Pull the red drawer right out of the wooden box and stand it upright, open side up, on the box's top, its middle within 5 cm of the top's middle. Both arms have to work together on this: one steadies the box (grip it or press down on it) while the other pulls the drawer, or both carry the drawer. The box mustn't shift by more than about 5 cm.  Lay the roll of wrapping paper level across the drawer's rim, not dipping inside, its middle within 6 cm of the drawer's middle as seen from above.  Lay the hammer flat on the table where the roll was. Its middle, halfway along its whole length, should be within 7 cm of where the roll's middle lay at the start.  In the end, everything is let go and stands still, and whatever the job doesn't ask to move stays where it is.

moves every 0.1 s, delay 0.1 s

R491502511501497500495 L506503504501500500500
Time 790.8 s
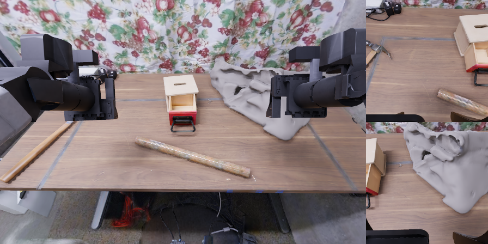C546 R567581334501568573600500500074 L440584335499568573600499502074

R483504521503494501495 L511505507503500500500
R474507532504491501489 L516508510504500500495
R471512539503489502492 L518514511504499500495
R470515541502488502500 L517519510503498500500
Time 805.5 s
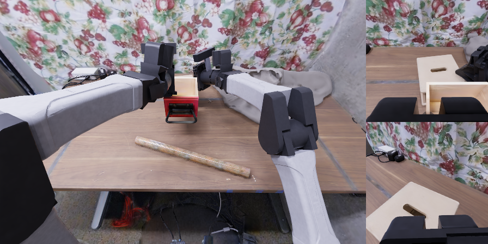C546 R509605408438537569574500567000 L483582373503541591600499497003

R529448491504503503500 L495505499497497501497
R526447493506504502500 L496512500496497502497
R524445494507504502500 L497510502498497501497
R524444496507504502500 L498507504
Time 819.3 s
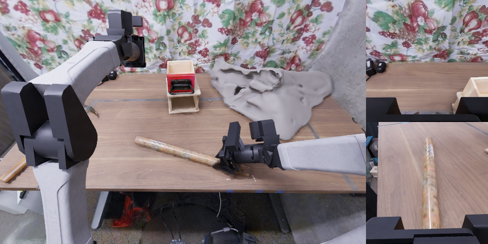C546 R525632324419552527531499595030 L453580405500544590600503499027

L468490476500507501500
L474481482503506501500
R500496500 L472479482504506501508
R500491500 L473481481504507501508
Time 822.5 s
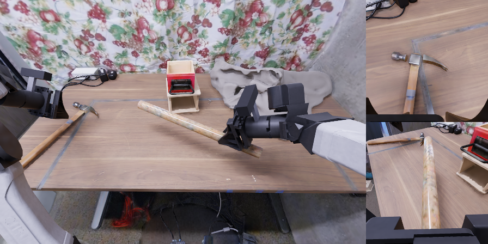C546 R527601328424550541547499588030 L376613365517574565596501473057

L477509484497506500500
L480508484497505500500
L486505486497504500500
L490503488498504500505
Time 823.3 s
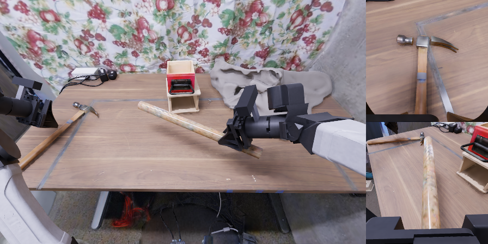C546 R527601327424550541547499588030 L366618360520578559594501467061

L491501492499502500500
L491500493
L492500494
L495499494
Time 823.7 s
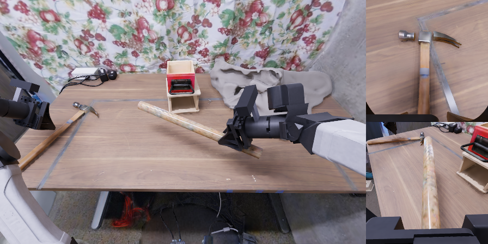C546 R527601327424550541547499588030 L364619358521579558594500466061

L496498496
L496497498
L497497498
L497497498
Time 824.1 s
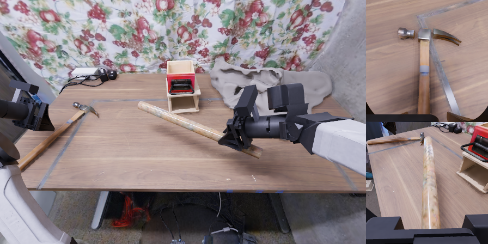C546 R527601327424550541547499588030 L364620358521579557594500465061

L498497498
L498498499
L499498500
L500498501
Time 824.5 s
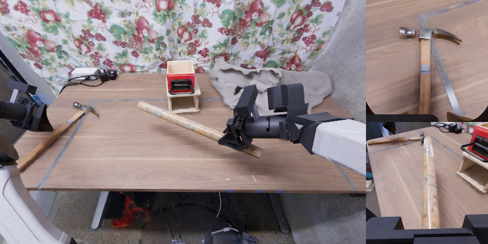C546 R527601327424550541547499588030 L363619357521579558594500465061

hold
hold
hold
R497491509
R495483518500501500490
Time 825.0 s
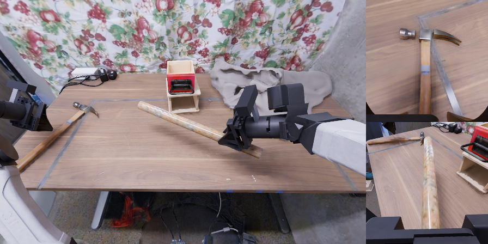C546 R527600328424550541547499588030 L363619357521579558594500465061

R491473531500502500490
R490475538497504500490
R490480541492505500490
R491483541490506499490
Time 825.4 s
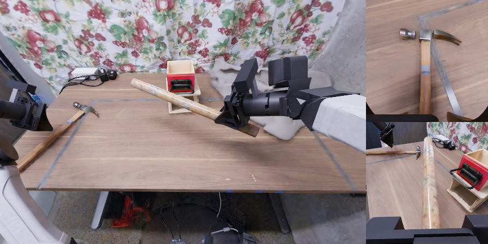C546 R523584341423544546547491588030 L363619357521579558594500465061

R491484543489507499490
R491486543489508499490
R492496540488510499490
R493507538487512499490
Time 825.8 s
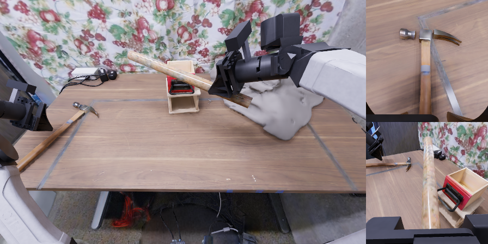C546 R518568357424542551551490585030 L363619357521579558594500465061

R495516534486512499490
R495523537486514499490
R495525541487516499490
R495525543488517499490
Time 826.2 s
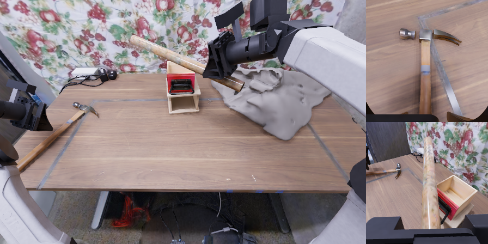C546 R515565368430543556560493580030 L363619357521579558594500465061

R494527545489518499490
R495528546490519499490
R497530539490517498490
R498535534489515498490
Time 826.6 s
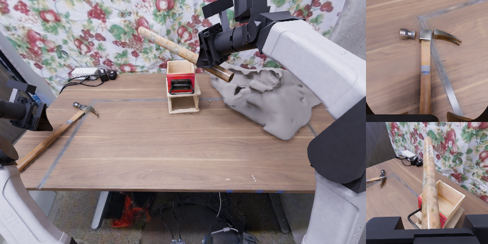C546 R512564382438543566571494571030 L363619357521579558594500465061

R500538529489513498490
R501539522489511498490
R502544515489508498490
R501546510490506498490
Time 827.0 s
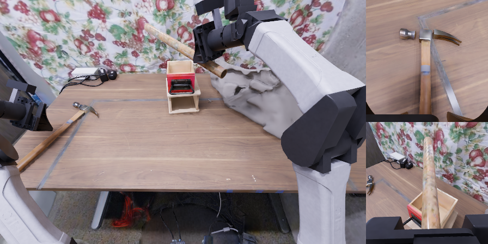C546 R511566388443544569576496565030 L363619357521579558594500465061

R500543508491504498490
R499545508491503498490
R499546509492503498490
R499549510492503498490
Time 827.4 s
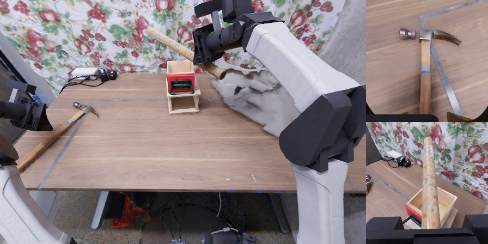C546 R510567388444546569577497564030 L363619357521579558594500465061

R499548510492503498490
R498542511494503499490
R498539513495503499490
R498539512495502499490
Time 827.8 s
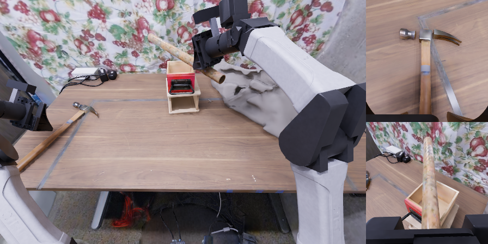C546 R510572388445548568577497564030 L363619357521579558594500465061

R498538512495502499490
R499537511495502499490
R499538511495502499490
R499538511495502499490
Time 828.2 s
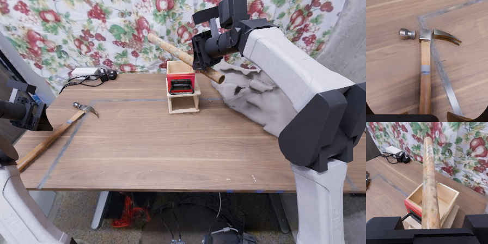C546 R510572389445548569577497564030 L363619357521579558594500465061

R499538510495503499490
R499533508495502499490
R500522505496502500490
R500506503
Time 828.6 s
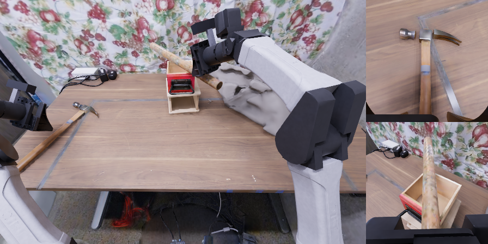C546 R510582391447552567578500563030 L363619357521579558594500465061

R501497500
R501497499
R501497500
R501497499
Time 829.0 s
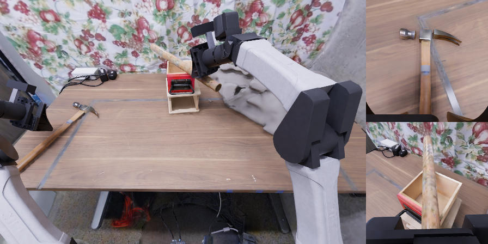C546 R510582391447552567578500562030 L363619357521579558594500465061

R501497499
R501497499
R501497499
R501497499
R501497499
R501497499
R501497499
R501497499
R501497499
R501497499
R500497499
R500497499
R500497499
R500497499500500500536 L500507504
R501498499500500500536 L501515508
R500497499501500500533 L500524512
R500497499501500500512 L498531515
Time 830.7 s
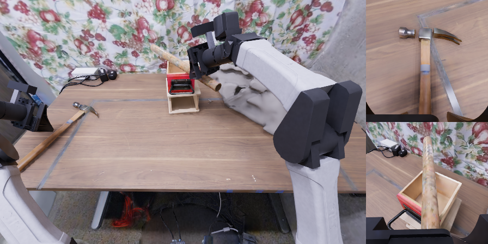C546 R510582391447552567579500562068 L363622357522579557594499465061

R500490499502500501500 L499533515
R501484499503500502500 L501533512
R501471499506500504500 L501529508
R500460499508500506500 L499523506
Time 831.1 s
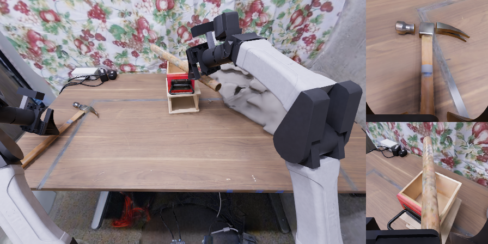C546 R510581391447551567579500562064 L363630360523579557594499465061

R499460499509500506500 L498516506
R498459499510499506500 L499511505
R498462500509499506500 L500508504
R498469499507499506500 L501508503
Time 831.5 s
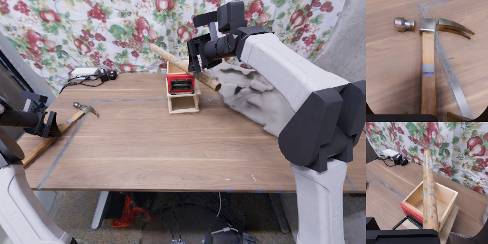C546 R510571391446544572579498561064 L362633361522578558594500465061

R498476499505498505500 L501507502
R498479499505498505500 L502508502
R499480499504498504500 L502506502
R499478499505498505500 L501503502
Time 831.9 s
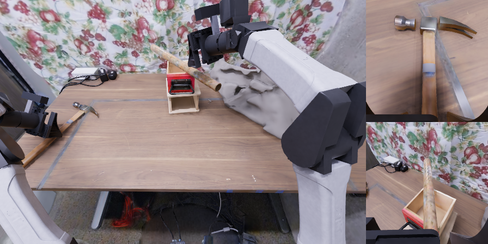C546 R509568391445540573580499560064 L363634361521579558594500465061

R499477498505498505500
R499475498505497505500
R499477497505497504500
R498481498504497504500
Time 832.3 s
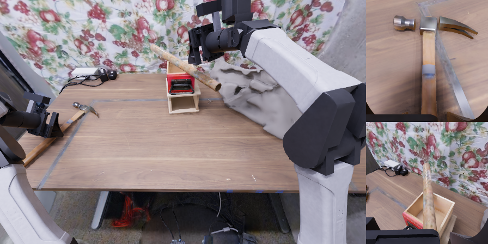C546 R510565391445538574580499560064 L363634362521579558594501465061

R498483498504497503500
R498484498503497503500
R498485498503497503500
R498485497503497503500
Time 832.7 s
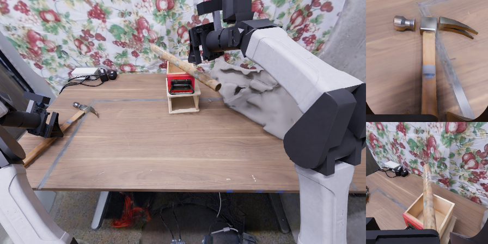C546 R509565391444537574580499561064 L363634362521579558594501465061

R499486498503498503500
R499486498503498502500
R499490499
R499496500
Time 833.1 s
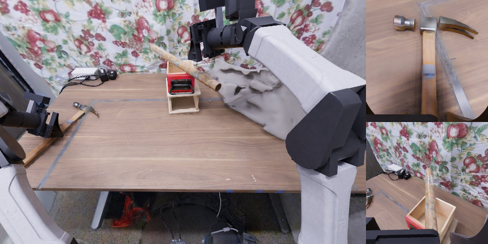C546 R509561391442534574578500562064 L363634362521579558594501465061

hold
R500504501
R501505501
R501505501
R501505501
R501504501
R500504500
R500505500
R500505500
R500504500
R500504500
R500504500
R500504500
R500504500
R500504500
R500504500
R507503496499502499500 L501500499500501500460
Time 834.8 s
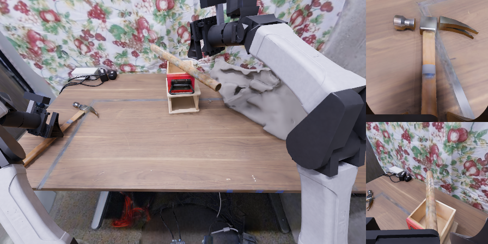C546 R509560391441533574578499562064 L363634362521579558594501465061

R514503491499504499500 L501500499500501500460
R526502484498507499500 L501500500500501499460
R535492481500509499500 L500500500500500500473
R541481480503511500500 L500500500500500500474
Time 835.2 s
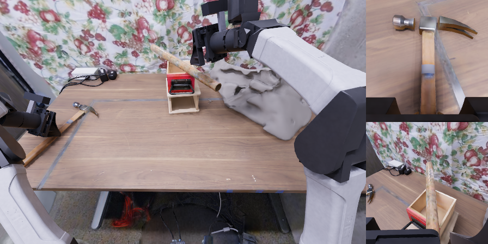C546 R514566386444540572579502561064 L363635361521579558594500465027

R542477480505512500500 L500500500500500500474
R530481487505510500500 L500500500500500500474
R529486487503510500500
R531493486501510500500
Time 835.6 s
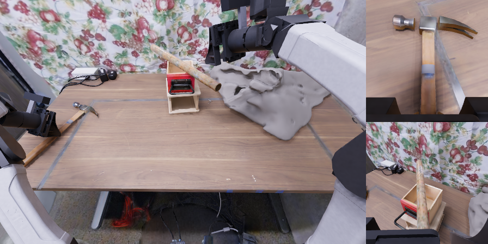C546 R524559379450537578584500554064 L363635361521579558594500465027

R527500488499509500500
R532498486500510500500 L500493500501500500490
R532496484500510499500 L500487500502500499490
R526498485499509499500 L500486500
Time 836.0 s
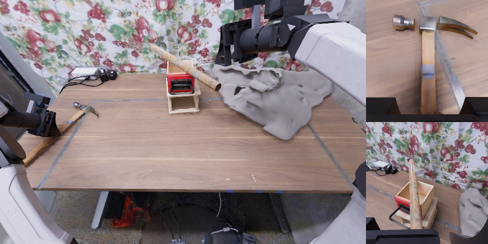C546 R533560374456539581588500548064 L363635361521579558594500465027

R525495487500509499500 L500479498
R523498487499508500500 L500473497503501499490
R523504486497508500500 L498468497504501500490
R521505488497507500500 L496465499505501501490
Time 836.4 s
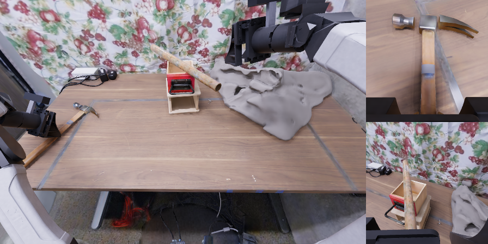C546 R540556371461537584590499543064 L364634359523580555594497465027

R515506491497506499500 L495465502506501502490
R512507491496505499500 L494463503506501503490
R511508491496505499500 L492462505507501504490
R512509490496505499500 L491461506507501504490
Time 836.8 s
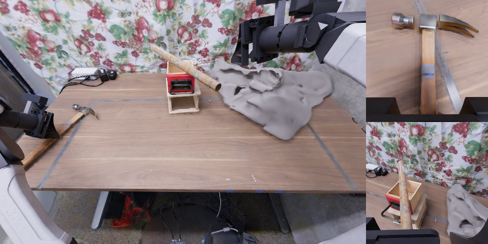C546 R542555370463537585591498541064 L365633357525581553594493465027

R513509489496505500500 L489461506508500505490
R513508489496505500500 L488462506508500505490
R513508490496505500500 L489464505507500505490
R510508492496504500500 L490464506508501505490
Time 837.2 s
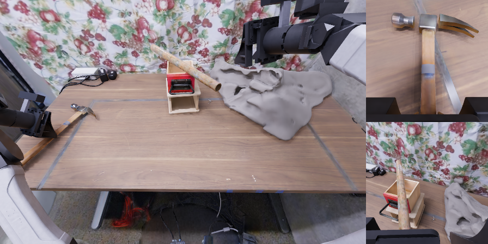C546 R545555368465537586592498538064 L364630355525582552594493466027

R507509493495504500500 L491466509509501506490
R505510494495503500500 L492470510509501505490
R505510494495503500500 L493470510508501505490
R504509494496503500500 L493470510508501505490
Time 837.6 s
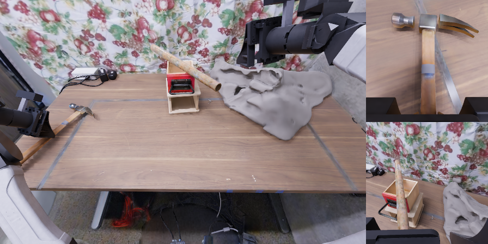C546 R546555367465537586592499538064 L363629355525582551594493466027

R504508495496503500500 L492470511509501505490
R504508495496503500500 L492472511509501505490
R503505496497502499500 L494475509508501504490
R502503497 L496477508507501503490
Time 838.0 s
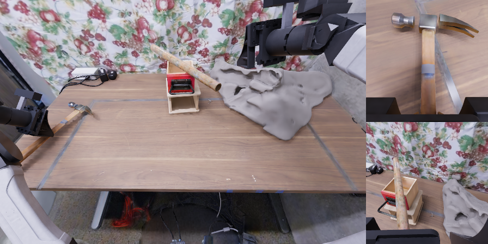C546 R546557367467540586593500536064 L363628355524582553594495465027

R501501499 L496478508507500503490
L497480508506500503490
L498483506505500503490
L499488504503500502490
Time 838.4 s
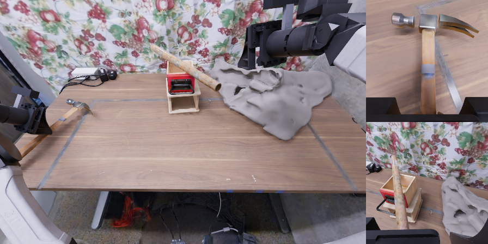C546 R547558366468541585594500535064 L362624357523580556594498465027

L499494502
hold
L500505500
L500505500
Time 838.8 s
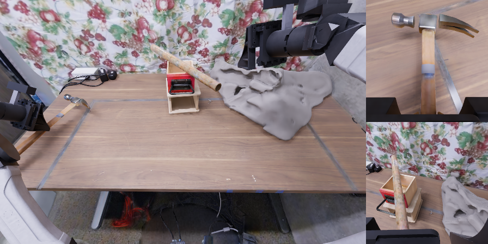C546 R547558366468541585594500535064 L361621358522579558593500464027

L513505498499502500490
L526506496499505500490
L540507493498507500490
L548505494498509500490
L548503500500510502490
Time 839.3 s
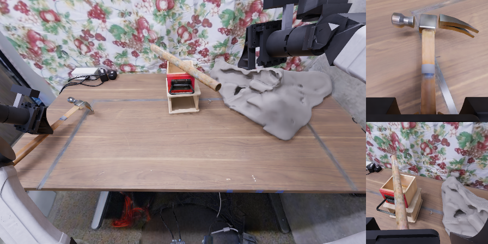C546 R547558366468541585594500535064 L370622354525579555592498462027

L547503501500511503490
L545505499500510502490
L544508496499510502490
L531509495499507501490
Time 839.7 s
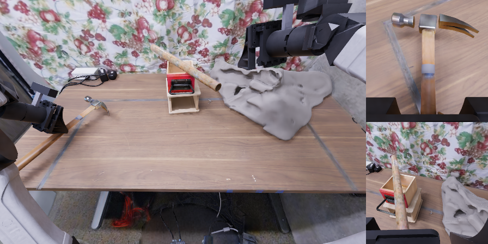C546 R547558366468541585594500535064 L385621354530579554588499452027

L532510494498507501490
L535511494499508502490
L543511492498509502490
L536511493497508501490
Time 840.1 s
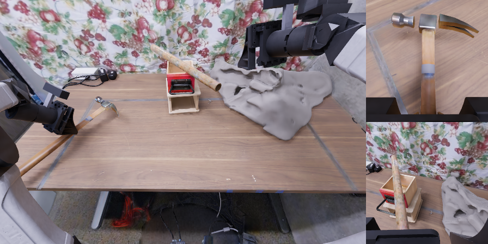C546 R547558366468541585594500535064 L395621353533579552584500446027

L536511494497508501490
L536512492498507502490
L543514488497508501490
L533513489496506501490
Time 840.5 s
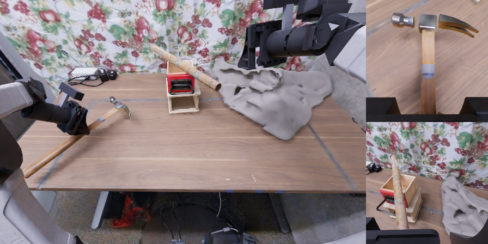C546 R547558366468541585594500535064 L407621352537579549579501439027

L535512492496507501490
L536513491496506502490
L541515487496506501490
L533515488495505501490
